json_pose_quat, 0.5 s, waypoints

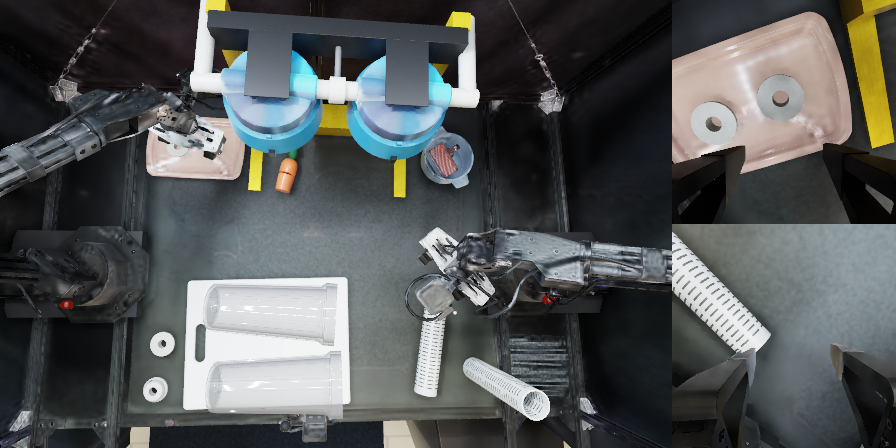R -6 -234 120, -18 18 -97, 76 65 -3, 60. L 268 251 89, 4 -2 -100, -35 -94 0, 61. Camera -7 0 856, 14 -5 -99, -1 -100 5
{"right": {"position": [-0.006, -0.234, 0.120], "rotation": [0.122, -0.415, -0.901, -0.042], "gripper": 0.060}, "left": {"position": [0.268, 0.251, 0.089], "rotation": [0.005, 0.984, -0.177, 0.022], "gripper": 0.061}}

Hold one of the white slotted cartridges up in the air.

{"right": {"position": [-0.040, -0.254, 0.100], "rotation": [0.152, -0.252, -0.955, -0.019], "gripper": 0.061}, "left": {"position": [0.293, 0.243, 0.048], "rotation": [0.004, 0.989, -0.147, 0.001]}}
